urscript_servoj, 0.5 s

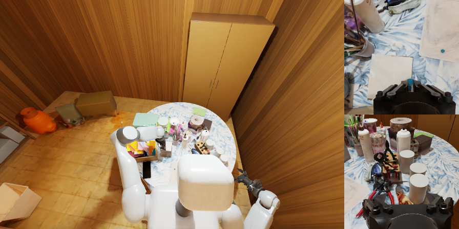R joints 83 -73 -86 117 4 -29 -79, 298 -452 208, 75 31 -59, 39 -92 2, 89. L joints -56 -70 120 -87 -71 19 37, 494 116 166, 0 -20 -98, -100 1 0, 12. Camera -83 59 1308, 67 0 -74, 2 -100 2
servoj([1.4513, -1.2725, -1.4946, 2.0355, 0.0691, -0.5098, -1.3810]) # right
rq_move(0) # right
servoj([-0.9738, -1.2214, 2.0943, -1.5264, -1.2320, 0.3290, 0.6437]) # left
rq_move(221) # left

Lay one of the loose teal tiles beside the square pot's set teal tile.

servoj([-0.9653, -1.2281, 2.0934, -1.5158, -1.2309, 0.3252, 0.6411]) # left
rq_move(255) # left
